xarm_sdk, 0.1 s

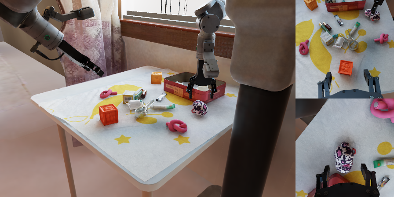R 204 -5 78, 0 0 -100, 66 75 0, 71. L 383 327 199, 1 -71 -71, -100 -2 1, 72. Camera -225 623 384, 70 -60 -40, -65 -76 0
right.set_servo_cartesian([204.1, -5.1, 78.2, -179.8, 0.1, 138.7])
right.set_gripper_position(837)
left.set_servo_cartesian([383.1, 327.0, 198.9, 179.4, -45.0, -88.6])
left.set_gripper_position(850)

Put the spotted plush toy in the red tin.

right.set_servo_cartesian([201.3, 0.1, 77.2, -180.2, 0.0, 138.2])
right.set_gripper_position(847)
left.set_servo_cartesian([383.1, 327.1, 198.8, 179.4, -45.0, -88.6])
